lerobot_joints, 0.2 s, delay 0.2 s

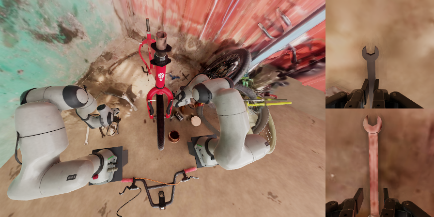R joints 12 70 -1 -106 0 175 -61, 504 -295 22, -1 0 -100, 96 -29 -1, 36. L joints 2 66 0 -130 -6 184 8, 335 426 22, -18 0 -98, -1 -100 1, 12. Camera 102 -11 1106, 30 -9 -95, -12 -99 6
{"right_j1.pos": 11.8, "right_j2.pos": 70.5, "right_j3.pos": -0.5, "right_j4.pos": -105.5, "right_j5.pos": 0.0, "right_j6.pos": 175.0, "right_j7.pos": -61.4, "right_grip.pos": 41, "left_j1.pos": 2.1, "left_j2.pos": 65.8, "left_j3.pos": 0.2, "left_j4.pos": -129.5, "left_j5.pos": -5.6, "left_j6.pos": 184.3, "left_j7.pos": 8.0, "left_grip.pos": 14}

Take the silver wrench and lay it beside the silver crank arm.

{"right_j1.pos": 11.5, "right_j2.pos": 72.4, "right_j3.pos": -0.3, "right_j4.pos": -103.0, "right_j5.pos": -0.1, "right_j6.pos": 174.7, "right_j7.pos": -61.5, "right_grip.pos": 41, "left_j1.pos": 2.1, "left_j2.pos": 66.6, "left_j3.pos": 0.1, "left_j4.pos": -128.7, "left_j5.pos": -5.6, "left_j6.pos": 184.3, "left_j7.pos": 7.9, "left_grip.pos": 31}
